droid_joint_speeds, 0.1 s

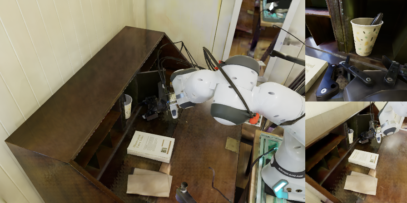R joints 30 54 -50 -118 145 106 45, 706 -100 34, 86 37 -34, 40 -92 0, 88. Camera 315 693 901, 27 -69 -67, -93 -37 0

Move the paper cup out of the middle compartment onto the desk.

[0.09, 0.03, 0.14, 0.18, 0.38, 0.47, 0.05, 0.07]
